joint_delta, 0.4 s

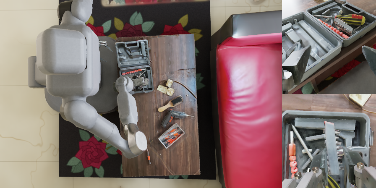R joints -4 56 -90 110 111 5 61, 281 -72 72, 30 8 -95, 25 -97 0, 25. L joints 43 -45 107 -99 -11 -32 -80, 73 93 114, 72 -51 -47, -57 -82 0, 72. Camera 327 -140 1992, -3 0 -100, 100 -1 -3

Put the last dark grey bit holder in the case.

R499498499503499501500475 L592503415554574472475499
